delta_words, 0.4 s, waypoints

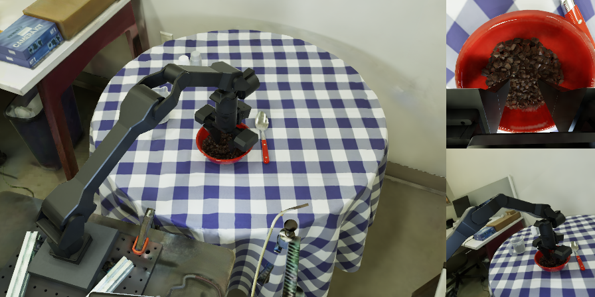R 1 873 795, -2 100 -1, 75 1 -66, 50. Camera 903, 0 74 67, 100 1 0

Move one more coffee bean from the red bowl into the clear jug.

R down 7 tipaway 0 close 50
